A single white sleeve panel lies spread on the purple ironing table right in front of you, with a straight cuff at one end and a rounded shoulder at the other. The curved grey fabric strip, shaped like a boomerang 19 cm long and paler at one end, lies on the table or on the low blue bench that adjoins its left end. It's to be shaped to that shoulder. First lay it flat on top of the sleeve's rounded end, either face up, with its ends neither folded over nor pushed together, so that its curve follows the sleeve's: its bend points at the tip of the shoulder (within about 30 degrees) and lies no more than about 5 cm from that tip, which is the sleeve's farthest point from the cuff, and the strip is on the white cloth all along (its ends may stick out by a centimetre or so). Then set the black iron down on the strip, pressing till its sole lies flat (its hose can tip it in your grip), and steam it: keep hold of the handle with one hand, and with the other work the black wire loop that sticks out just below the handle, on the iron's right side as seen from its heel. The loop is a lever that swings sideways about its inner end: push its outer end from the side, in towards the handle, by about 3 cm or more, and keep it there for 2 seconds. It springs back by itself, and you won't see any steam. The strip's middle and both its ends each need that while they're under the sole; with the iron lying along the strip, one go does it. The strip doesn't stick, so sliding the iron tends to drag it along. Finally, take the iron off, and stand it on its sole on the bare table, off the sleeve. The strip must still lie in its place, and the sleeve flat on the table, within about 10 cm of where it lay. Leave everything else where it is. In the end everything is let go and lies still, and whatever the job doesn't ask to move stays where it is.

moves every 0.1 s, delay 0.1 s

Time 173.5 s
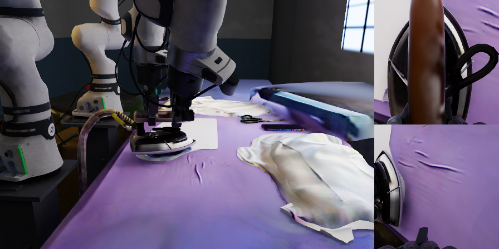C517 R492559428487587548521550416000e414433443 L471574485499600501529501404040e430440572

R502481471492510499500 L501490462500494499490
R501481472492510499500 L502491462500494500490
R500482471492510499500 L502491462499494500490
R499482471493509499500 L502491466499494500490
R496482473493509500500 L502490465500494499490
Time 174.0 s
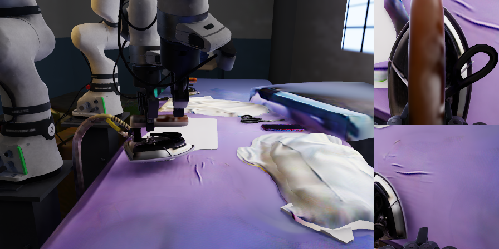C517 R494548414497593538505538408000e404431443 L471573467499600500539501408040e434446563

R495483472492510500500 L502490464500494499490
R495483473492510499500 L503491464500495499490
R491484473492510499500 L502491463499495500490
R489485473492510499500 L502491465500494500490
R489486474492510499500 L502489465500494500490
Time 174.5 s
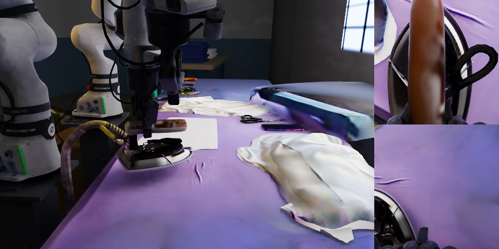C517 R491539400505597525488526404000e393430443 L471572450499600500548501412040e436455552

R486485475492510499500 L501494465500494500490
R482485473492511500500 L501499467500494500490
R483487476493510499500 L502501472500495500490
R481488477492509499500 L502505478499495499490
R479489476491510499500 L502509484500495499490
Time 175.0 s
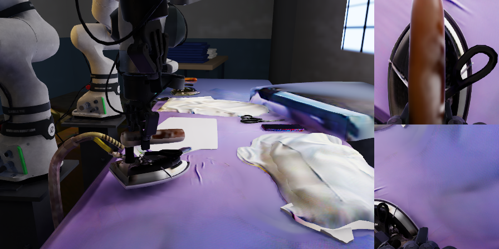C517 R484531388511599511470514406000e382431446 L471575434499600500557501418040e437467542

R478489477492510500500 L502510487500496500490
R476489478493510499500 L502508489
R476491478493510500500 L502504494
R476491479493509499500 L502504498
R484494487495505500500 L501503498
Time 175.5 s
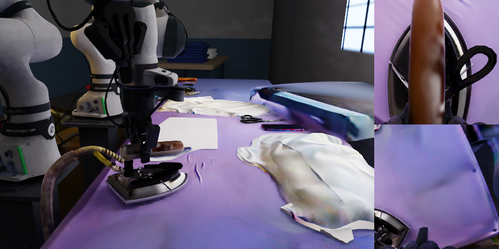C517 R473525377514599496453503412000e372433452 L471581430499600501560501420040e437474538

R488496490496504500500 L502503498
R488496489496505500500 L502502499
R486495487496505500500 L503502499
R488496491496504500500 L503503500
R492498493497503501500 L503502500
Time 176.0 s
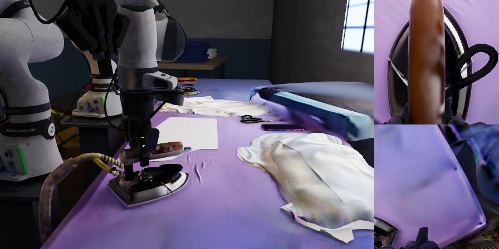C517 R466522372514598489446498416000e367435456 L471583430499600500560501420040e437475537

R493498493497502500500 L503503500
R492497493498502500500 L503503500
R492497493498503500500 L503504500
R492498493498503501500 L503505500
R494499494 L502505500
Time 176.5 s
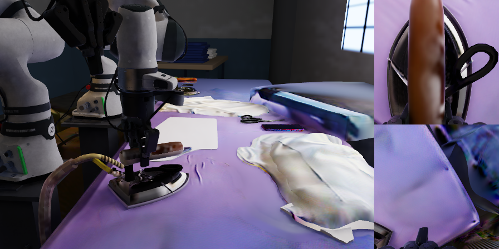C517 R463521370514598485442496419000e366435458 L471583430499600500560501420040e437475537

R496499496 L502505500
R497499497 L502505500
R497499498 L502505500
R497500498 L502505500
R498500498 L502505500
L502505500
